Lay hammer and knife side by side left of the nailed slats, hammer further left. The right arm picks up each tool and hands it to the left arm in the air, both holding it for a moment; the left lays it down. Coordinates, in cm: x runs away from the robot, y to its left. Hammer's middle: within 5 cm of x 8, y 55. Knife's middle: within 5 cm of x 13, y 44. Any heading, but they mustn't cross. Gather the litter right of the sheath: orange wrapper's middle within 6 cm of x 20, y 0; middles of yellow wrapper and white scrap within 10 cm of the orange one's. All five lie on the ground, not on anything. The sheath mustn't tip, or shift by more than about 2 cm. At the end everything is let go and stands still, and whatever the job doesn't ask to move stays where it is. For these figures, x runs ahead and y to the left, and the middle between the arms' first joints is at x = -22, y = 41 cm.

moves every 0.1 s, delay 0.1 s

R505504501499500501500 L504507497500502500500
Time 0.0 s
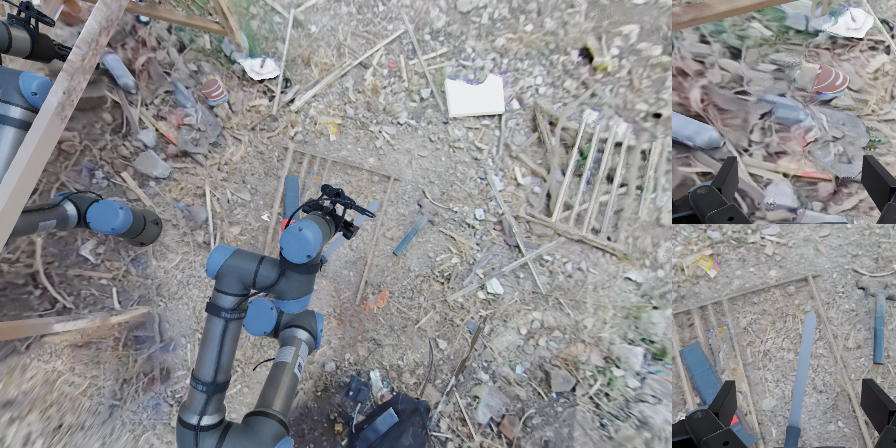C578 R502723307524588541585502447087 L315721424528587541585498447088

R509508502498500502500 L508513495500504500500
R522518504494501504500 L517529489500508501493
R531524506492502506500 L523539485500510501493
R544534508489502508493 L530551480500513502486
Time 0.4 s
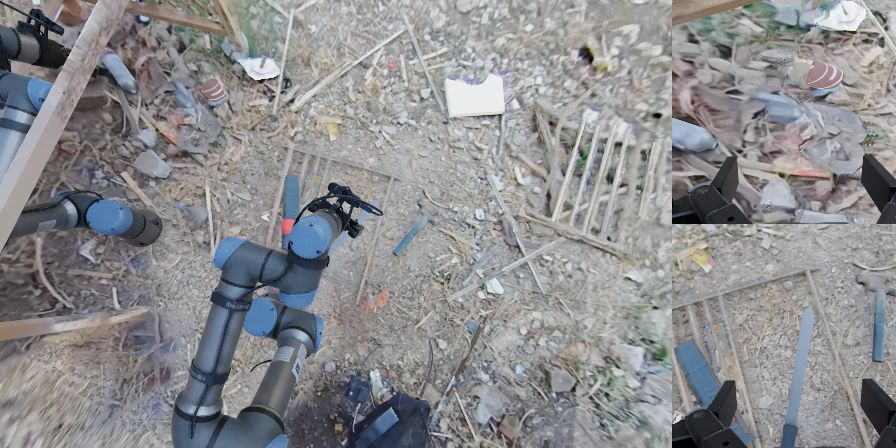C578 R507728307521591537585502447087 L319728421530587539581498442084

R550539510488502509493 L532554478500515502492
R554543511487502509490 L537554473500516502485
R553543510487503510500 L539551470499516502492
R553543510486503510494 L543544465499517501488
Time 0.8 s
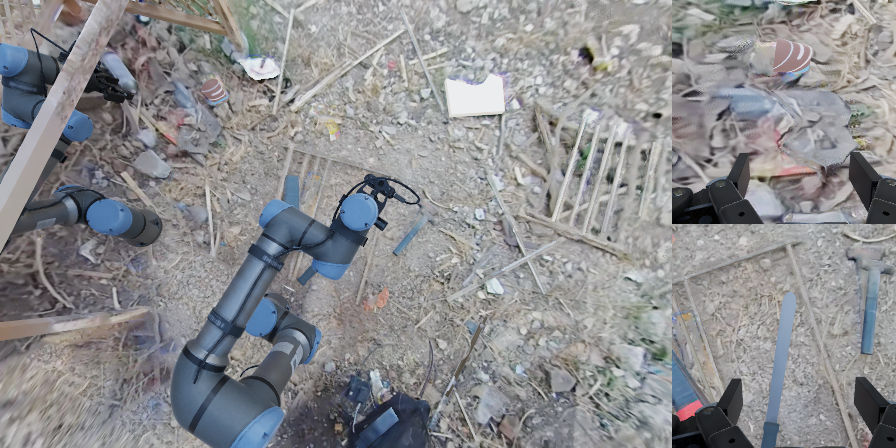C578 R522740311513596524583503445080 L329745414533588533571500430073

R553543510486503510500 L544539462499517502495
R553542510486502509494 L546530457500517501500
R553543509487503510500 L547525454500517502500
R554543509487503510493 L548516452500517502500
